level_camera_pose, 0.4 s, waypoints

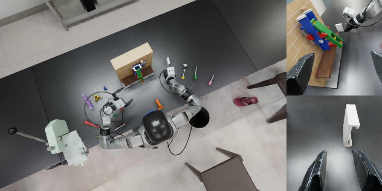R 168 1160 455, -17 46 87, 98 -1 20, 36. L -104 992 230, 71 21 67, 56 41 -72, 81. Camera 1189, -1 98 22, 100 1 0
R542790364483546587598499520036 L474748307571521567556541428081

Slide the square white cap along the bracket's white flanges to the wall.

R545787370487550586599500515035 L474748308571521567556541428082
